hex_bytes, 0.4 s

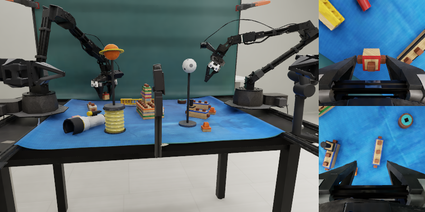R 238 111 1112, -48 86 16, 29 -1 96, 56. L -304 224 1228, 0 100 -2, -58 -1 -82, 52. Camera 274, 0 22 98, 100 0 0

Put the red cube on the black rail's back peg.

8008008008008008000117749EB78D7F87FDB4943A
